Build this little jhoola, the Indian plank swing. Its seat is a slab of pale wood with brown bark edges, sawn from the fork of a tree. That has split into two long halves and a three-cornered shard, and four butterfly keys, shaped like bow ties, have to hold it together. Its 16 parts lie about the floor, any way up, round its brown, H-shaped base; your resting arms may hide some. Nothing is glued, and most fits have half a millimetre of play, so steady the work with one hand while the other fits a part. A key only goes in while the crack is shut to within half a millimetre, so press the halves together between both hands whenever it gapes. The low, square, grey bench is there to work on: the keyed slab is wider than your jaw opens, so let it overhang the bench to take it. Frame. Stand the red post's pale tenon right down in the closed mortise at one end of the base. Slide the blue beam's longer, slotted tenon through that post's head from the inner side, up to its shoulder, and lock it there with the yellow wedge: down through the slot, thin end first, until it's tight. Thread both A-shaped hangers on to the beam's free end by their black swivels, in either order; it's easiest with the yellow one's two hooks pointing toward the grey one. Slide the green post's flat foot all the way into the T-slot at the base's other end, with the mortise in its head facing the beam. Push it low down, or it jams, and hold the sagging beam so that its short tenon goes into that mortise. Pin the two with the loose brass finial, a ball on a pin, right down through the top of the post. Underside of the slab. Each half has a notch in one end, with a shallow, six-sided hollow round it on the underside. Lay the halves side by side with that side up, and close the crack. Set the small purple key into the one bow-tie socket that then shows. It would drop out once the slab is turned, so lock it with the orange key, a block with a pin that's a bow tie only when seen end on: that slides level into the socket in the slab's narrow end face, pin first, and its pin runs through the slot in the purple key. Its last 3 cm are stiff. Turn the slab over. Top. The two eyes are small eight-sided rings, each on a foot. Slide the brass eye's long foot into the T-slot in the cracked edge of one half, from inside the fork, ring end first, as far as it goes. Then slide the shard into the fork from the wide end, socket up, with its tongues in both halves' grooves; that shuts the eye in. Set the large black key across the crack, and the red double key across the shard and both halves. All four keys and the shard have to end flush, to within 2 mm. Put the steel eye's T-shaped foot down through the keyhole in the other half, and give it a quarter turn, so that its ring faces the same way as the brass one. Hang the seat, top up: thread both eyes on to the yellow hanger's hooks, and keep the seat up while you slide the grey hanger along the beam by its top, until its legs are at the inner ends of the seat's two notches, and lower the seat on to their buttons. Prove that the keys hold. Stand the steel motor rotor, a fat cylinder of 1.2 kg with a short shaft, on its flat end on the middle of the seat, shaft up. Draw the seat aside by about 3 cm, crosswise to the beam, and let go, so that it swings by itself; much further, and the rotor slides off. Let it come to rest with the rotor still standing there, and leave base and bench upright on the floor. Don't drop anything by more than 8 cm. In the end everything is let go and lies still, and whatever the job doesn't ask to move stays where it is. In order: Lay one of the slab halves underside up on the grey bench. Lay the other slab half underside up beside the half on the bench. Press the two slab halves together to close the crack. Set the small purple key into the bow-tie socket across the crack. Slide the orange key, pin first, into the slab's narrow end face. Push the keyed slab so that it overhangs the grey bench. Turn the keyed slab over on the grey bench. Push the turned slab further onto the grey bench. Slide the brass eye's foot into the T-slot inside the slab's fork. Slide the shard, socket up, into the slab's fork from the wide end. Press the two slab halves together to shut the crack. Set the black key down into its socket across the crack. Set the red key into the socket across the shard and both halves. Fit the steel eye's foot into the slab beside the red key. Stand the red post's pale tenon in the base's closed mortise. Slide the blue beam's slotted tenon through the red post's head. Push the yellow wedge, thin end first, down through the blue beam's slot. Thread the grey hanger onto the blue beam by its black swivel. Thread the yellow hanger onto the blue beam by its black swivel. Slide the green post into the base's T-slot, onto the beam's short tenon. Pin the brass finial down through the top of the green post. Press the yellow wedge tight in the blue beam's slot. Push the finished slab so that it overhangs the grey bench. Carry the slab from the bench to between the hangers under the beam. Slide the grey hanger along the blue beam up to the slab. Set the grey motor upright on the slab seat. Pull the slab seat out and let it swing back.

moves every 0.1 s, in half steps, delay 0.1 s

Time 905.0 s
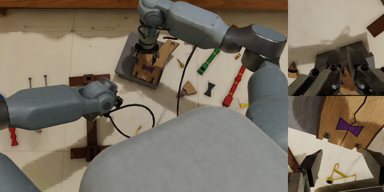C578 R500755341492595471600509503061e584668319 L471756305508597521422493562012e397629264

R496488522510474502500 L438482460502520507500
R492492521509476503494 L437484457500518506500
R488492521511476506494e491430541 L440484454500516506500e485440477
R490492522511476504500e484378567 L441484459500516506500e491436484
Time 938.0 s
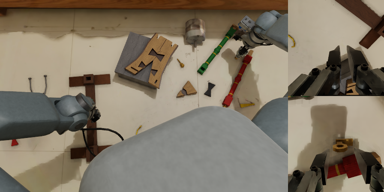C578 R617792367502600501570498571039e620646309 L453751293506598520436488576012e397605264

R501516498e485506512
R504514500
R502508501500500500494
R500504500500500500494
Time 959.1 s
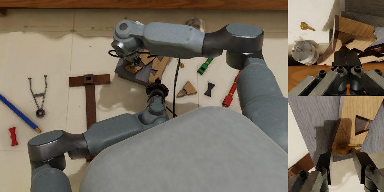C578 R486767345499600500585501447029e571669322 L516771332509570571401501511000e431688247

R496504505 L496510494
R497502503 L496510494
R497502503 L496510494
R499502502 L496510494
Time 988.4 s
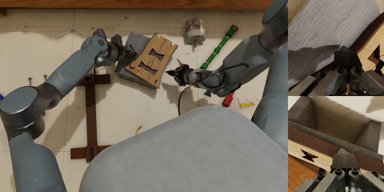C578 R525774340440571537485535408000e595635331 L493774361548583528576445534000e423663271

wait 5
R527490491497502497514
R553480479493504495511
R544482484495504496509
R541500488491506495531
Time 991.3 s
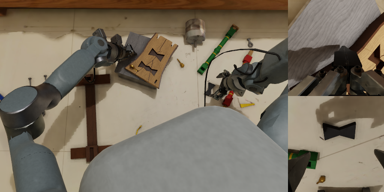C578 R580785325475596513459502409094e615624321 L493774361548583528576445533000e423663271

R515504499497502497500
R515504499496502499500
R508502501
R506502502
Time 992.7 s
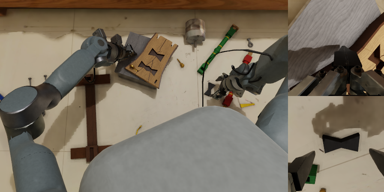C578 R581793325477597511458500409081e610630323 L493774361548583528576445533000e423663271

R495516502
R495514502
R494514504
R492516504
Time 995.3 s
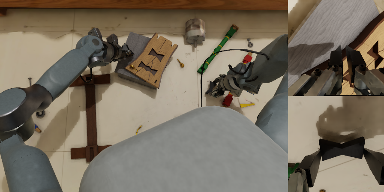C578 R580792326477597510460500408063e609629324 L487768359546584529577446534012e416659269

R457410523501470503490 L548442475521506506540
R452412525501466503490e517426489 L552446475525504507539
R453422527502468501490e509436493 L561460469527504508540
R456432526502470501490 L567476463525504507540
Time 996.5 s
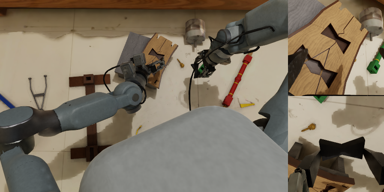C578 R555760338476597495517500402063e601602328 L512760348532565569588452504101e415668260

R443496532500474500490 L500510496e502518484
R441498533502474501490 L497500503
R442502534502474501490 L498500499
R441504531500472500490
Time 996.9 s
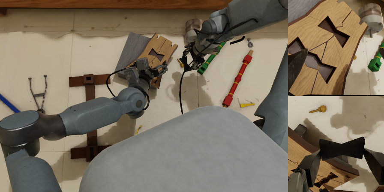C578 R543759344477597492534500406063e590601333 L514762347532564570588453503101e417672259

R448504530500476500490
R448506532502472501490
R445512533500466500490
R459508525500478500490
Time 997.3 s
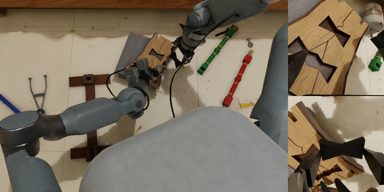C578 R532760349479597486552500415063e579604337 L514762347532564570588453503101e417672258

R465510525502478501490e467520509
R464516521500470500490e459526508
R465512519502478501490 Le502510490
R471512519503480499490 Le502510490
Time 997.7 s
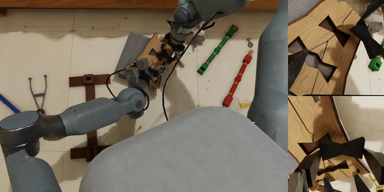C578 R524761353481597483567500426063e570608339 L514762347532564570588453503101e417672258

R475514514501476498490
R470514517500478500490
R484510513500488500490
R490510509500490500490
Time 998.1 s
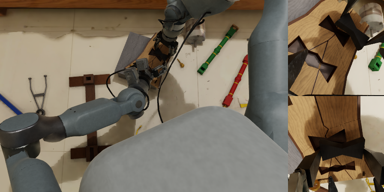C578 R519764356484597481577500436063e562611340 L514762347532564570588453503101e417673257

R489508507500488500490
R486508508500488500490
R488506508500488500490
R489506507500488500490
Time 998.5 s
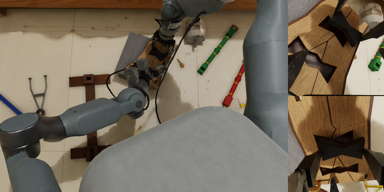C578 R516765358485597480581500442063e559613340 L514762347532564570588453503101e417673257

R489508507500490500490
R491508507500490500490 Le502508490
R496504505500494500490 Le502508490
hold
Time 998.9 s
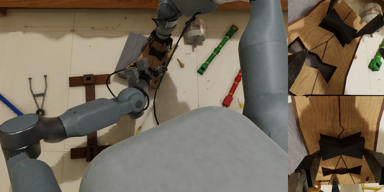C578 R514766359487597479585500447063e556615340 L514762347532564570588453503101e417674256

hold
hold
R501508498
R501514496497500501490
R500510496
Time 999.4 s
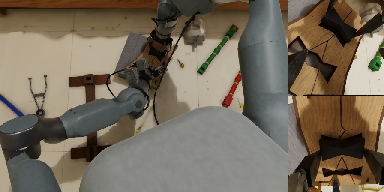C578 R514767359487597479585500448063e556616340 L514762347532564570588453503101e417674256

R500510500497500501490
R498510499495500502490
R501510498
R500506500e513512500
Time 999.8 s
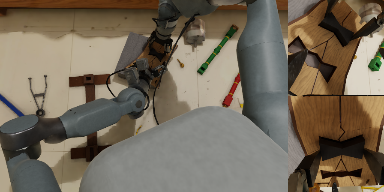C578 R514769359486596476585500448063e556619340 L514762347532564570588453503101e417674256

R497504501e515508501
R499504502
R502502501
R503502499
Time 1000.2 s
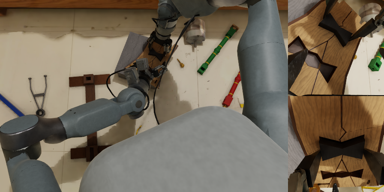C578 R514769358486596475586500448063e557621340 L514762347532564570588453503101e417674256

hold
R502502501
R502502501
R504502501
R504504500
R505504498e515504501
R503504497e515504499
R501504496
R503504499
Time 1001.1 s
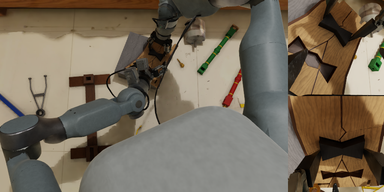C578 R514769358485596476585500448063e559621340 L514762347532564570588453503101e417674256

R500500500
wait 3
R500498500
R502494501497502501490
R502494501
R499496504
hold
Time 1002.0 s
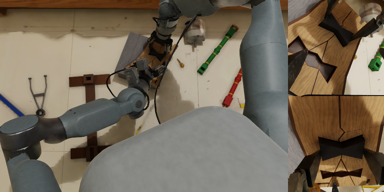C578 R514769359485596475585499447063e559621340 L514762347532564570588453503101e417674256

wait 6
R500500500
R500502500
hold
R501504498
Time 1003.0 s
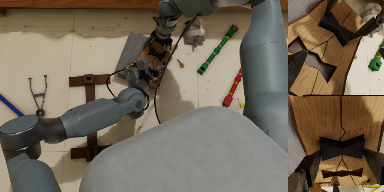C578 R514769359485596475585500447063e559621340 L514762347532564570588453503101e417674256

R501504498
R500504500
hold
hold
R500502500e513506500
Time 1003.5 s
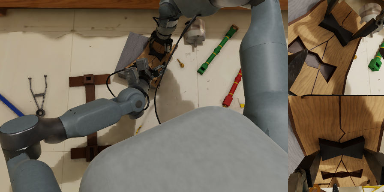C578 R514769359485596475585499447063e560622340 L514762347532564570588453503101e417674256

R501502498e515506499
R504502500
R505502498
R503502497
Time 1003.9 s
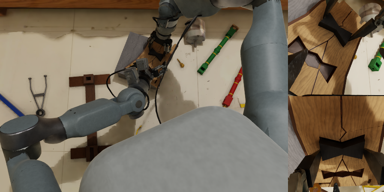C578 R514769359484595475585500447063e561623340 L514762347532564570588453503101e417674256

R501502498
hold
R502502501
hold
R504502501
R504502500
R505502498
R503502497
R502502494
R501502496
R501502498
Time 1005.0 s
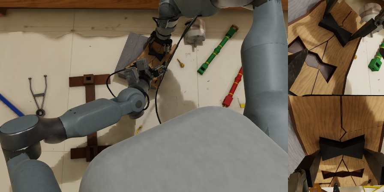C578 R514769359484596475585500447063e561623340 L514762347532564570588453503101e417674256

R502502501
R504502501
R502504501
R502506501
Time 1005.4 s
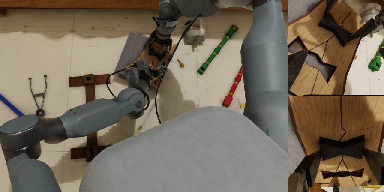C578 R514769359484595475585500447063e561623340 L514762347532564570588453503101e417674256

R502508501
R500500500
hold
hold
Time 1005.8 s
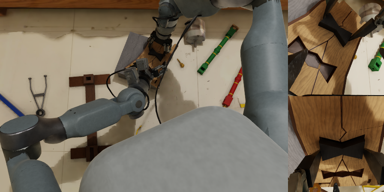C578 R514769359484595474585500447063e561623340 L514762347532564570588453503101e417674256

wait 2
R499496502
R499492504
R499494504
R499494504
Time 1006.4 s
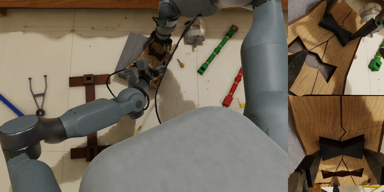C578 R514769359485596475585499447063e561623340 L514762347532564570588453503101e417674256

R499496502
R499496502
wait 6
R502502501
R502504501
R500504500
R501506498
R501506498
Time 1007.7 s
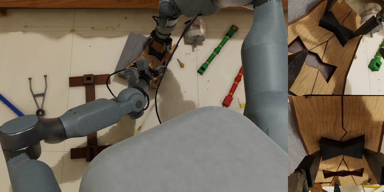C578 R514769359485596475585500447063e561622340 L514762347532564570588453503101e417674256

R501506498
R501504498
R501504496
R500504496
R498504493
R498504495
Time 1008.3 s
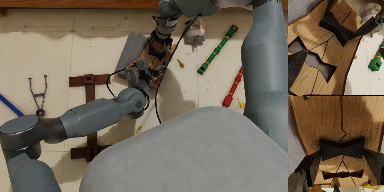C578 R514769359485596475585500447063e561623340 L514762347532564570588453503101e417674256

R497504497
R498502499e509506499
R498502499e509506499
R500502500
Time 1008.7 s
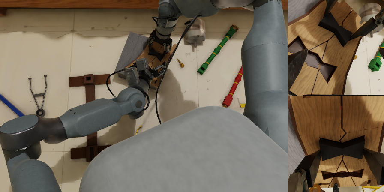C578 R514769359485596475585500447063e562623339 L514762347532564570588453503101e417674256

R503504499
R503504497
R501502496
R500502496
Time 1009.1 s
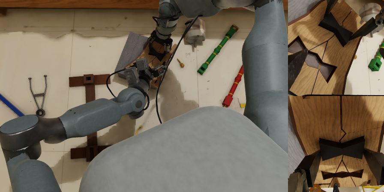C578 R514769359485596475585500447063e562623339 L514762347532564570588453503101e417674256

R497502497
R497502501
R497502503
R499502502
R501504498
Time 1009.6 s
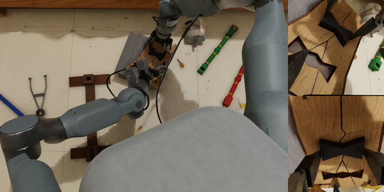C578 R514769359485596475585500447063e562624339 L514762347532564570588453503101e417674256

R501502496
R502502494
R500502494
R498502495
R496502499
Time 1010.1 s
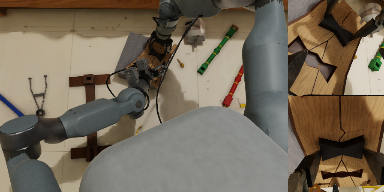C578 R514769359485596475585500447063e562624339 L514762347532564570588453503101e417674256

R496502500
R497502503
R502504501
R500506500
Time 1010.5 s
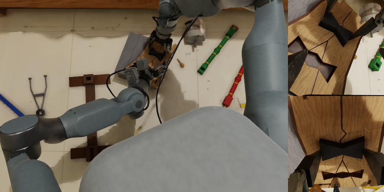C578 R514769359485596475585500447063e562624339 L514762347532564570588453503101e417674256

R498506499
R499508497
R499510497
R498508499
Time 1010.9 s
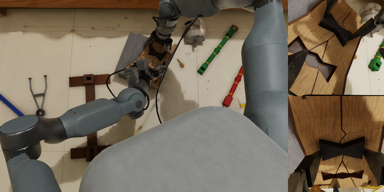C578 R514770359485596475585499447063e562624339 L514762347532564570588453503101e417674256

R498504499
hold
hold
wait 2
R498502499502500501514
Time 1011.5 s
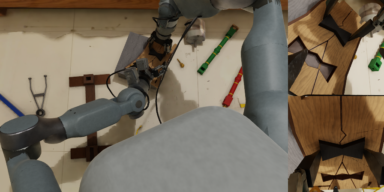C578 R514771359485596475585499447063e562625339 L514762347532564570588453503101e417674256

R498502499502500501506
hold
hold
hold
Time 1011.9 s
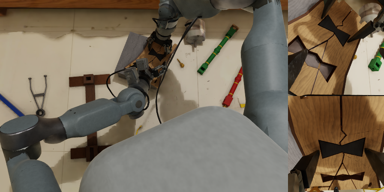C578 R514771359485596475585500447069e562624339 L514762347532564570588453503101e417674256

hold
R503484503
R505468508
R505474510
R504490506
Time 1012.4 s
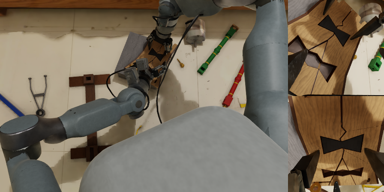C578 R514768360484596476585500447069e563622340 L514762347532564570588453503101e417674256

R503502497
R505502498
hold
hold
hold
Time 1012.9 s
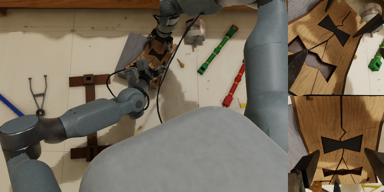C578 R514767360485596476585500447069e563621340 L514762347532564570588453503101e417674256

hold
R499504497500498500467
R498508495498498499467
R498508495498498499477
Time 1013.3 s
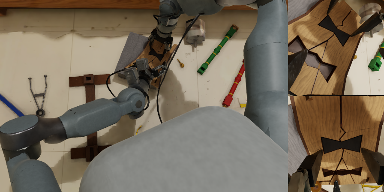C578 R514767360485596475585500448052e563622340 L514762347532564570588453503101e417674256

R496504499500500500493
R496500500
R496500500
R496498500
R496498500
R496500500
hold
R497506501
R497512501
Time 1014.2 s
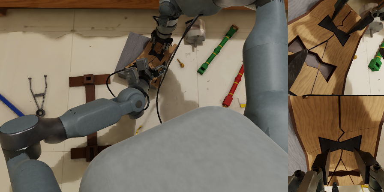C578 R514768359485596475585500448037e563623340 L514762347532564570588453503101e417674256

R501516496
R503516493
R505512493
R507512494
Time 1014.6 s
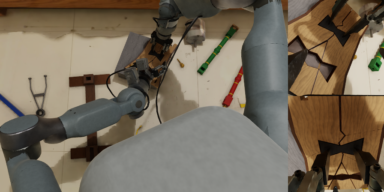C578 R514770359485596475585500447037e562624339 L514762347532564570588453503101e417674256

R505510493
R505510493
R504498495
R501488496
R500478500
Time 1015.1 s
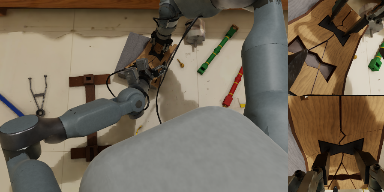C578 R514770359485596475585500448036e562624339 L514762347532564570588453503101e417674256

R500472506
R500480504
R502492501
R505500498
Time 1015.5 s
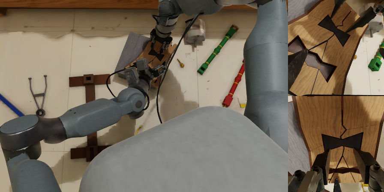C578 R514766359485596475585500448036e563621340 L514762347532564570588453503101e417674256

R504500500
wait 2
R504506500
R503512499
R503512499
R501508498
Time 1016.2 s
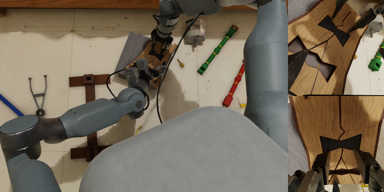C578 R515767359485596475585500448036e563622340 L514762347532564570588453503101e417674256

R498504499
hold
hold
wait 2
R500506500
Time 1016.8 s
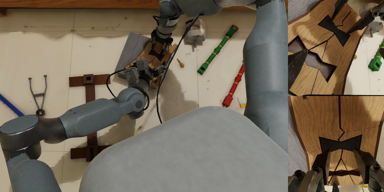C578 R514768359485596475585500448036e563622340 L514762347532564570588453503101e417674256

R500512500
R501514498
R503514497
R504512495
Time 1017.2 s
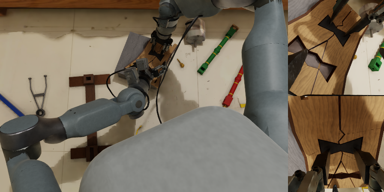C578 R514770359485596475585500448036e562624339 L514762347532564570588453503101e417674256

R505510493
R507510492
R508514490
R508512490
